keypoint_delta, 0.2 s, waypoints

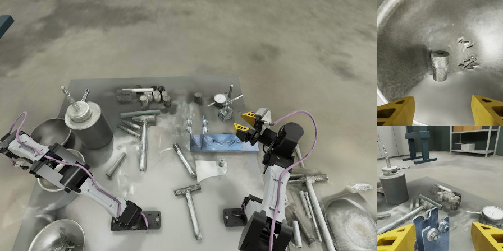R 186 634 456, -77 1 64, 64 1 77, 50. L -579 846 359, 0 100 4, 5 -4 100, 50. Camera 958, -1 82 57, 100 1 0

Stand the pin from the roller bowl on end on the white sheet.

R500500500500500500500501500 L500501500507503495507498486
